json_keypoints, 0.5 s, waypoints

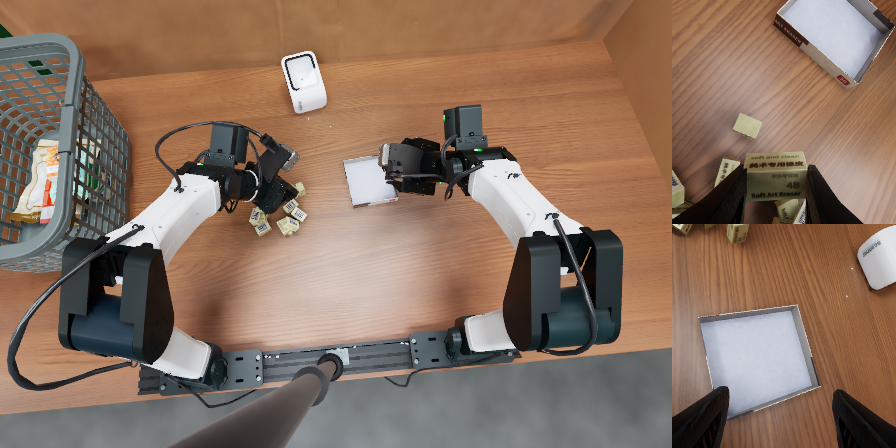R 365 -154 120, 41 56 -72, 91 -20 36, 57. L 349 73 92, 21 -57 -79, -72 -64 27, 31. Camera 20 -10 824, 32 -2 -95, -9 -100 -1
{"right": {"points": [315.8, -220.5, 207.4, 329.8, -146.2, 106.6, 399.6, -161.5, 134.2]}, "left": {"points": [323.4, 140.8, 187.7, 330.8, 56.1, 99.2, 367.4, 89.0, 85.6]}}

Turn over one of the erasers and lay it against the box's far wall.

{"right": {"points": [293.4, -192.4, 166.7, 303.3, -80.7, 108.8, 373.7, -100.4, 135.0]}, "left": {"points": [303.7, 148.6, 173.0, 323.3, 36.9, 127.9, 349.9, 61.2, 101.4]}}
